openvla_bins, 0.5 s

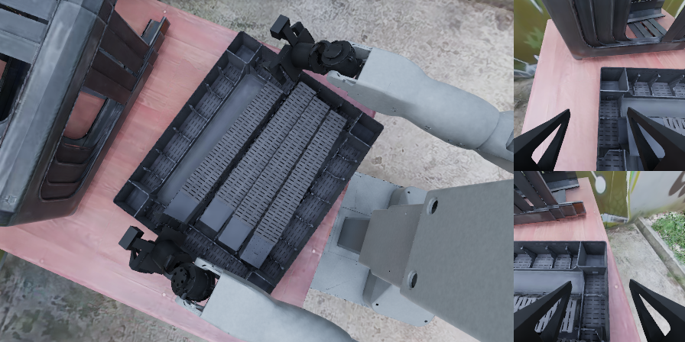R 42 -297 892, -64 -34 69, 55 -83 11, 89. L -257 142 838, -64 -35 69, 55 -83 9, 89. Camera 967, -1 -11 -99

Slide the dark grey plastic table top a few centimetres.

126 123 134 125 132 131 252 120 121 136 127 133 131 252
